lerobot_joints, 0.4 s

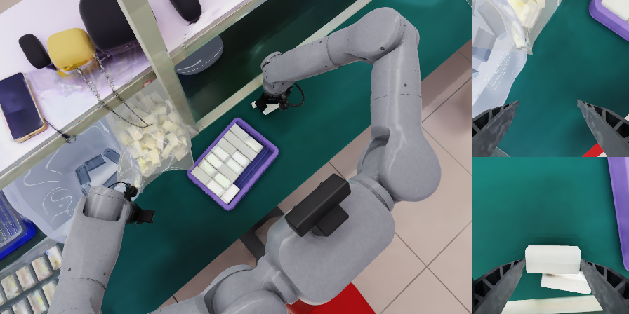R joints 11 -48 -58 -90 -24 -27 31, 382 -271 41, -1 -1 -100, 14 99 -1, 68. L joints -33 -29 64 -103 -66 49 -26, 348 333 132, 0 0 -100, -77 -63 0, 82. Camera 120 124 1089, 18 -15 -97, -64 -77 0
{"right_j1.pos": 10.7, "right_j2.pos": -48.2, "right_j3.pos": -58.2, "right_j4.pos": -89.9, "right_j5.pos": -23.5, "right_j6.pos": -26.7, "right_j7.pos": 31.2, "right_grip.pos": 82, "left_j1.pos": -32.7, "left_j2.pos": -28.7, "left_j3.pos": 64.3, "left_j4.pos": -103.4, "left_j5.pos": -66.2, "left_j6.pos": 48.5, "left_j7.pos": -26.2, "left_grip.pos": 99}

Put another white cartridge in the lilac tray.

{"right_j1.pos": 20.1, "right_j2.pos": -46.5, "right_j3.pos": -57.3, "right_j4.pos": -100.1, "right_j5.pos": -16.7, "right_j6.pos": -25.7, "right_j7.pos": 39.7, "right_grip.pos": 70, "left_j1.pos": -32.7, "left_j2.pos": -28.7, "left_j3.pos": 64.3, "left_j4.pos": -103.4, "left_j5.pos": -66.2, "left_j6.pos": 48.5, "left_j7.pos": -26.2, "left_grip.pos": 100}
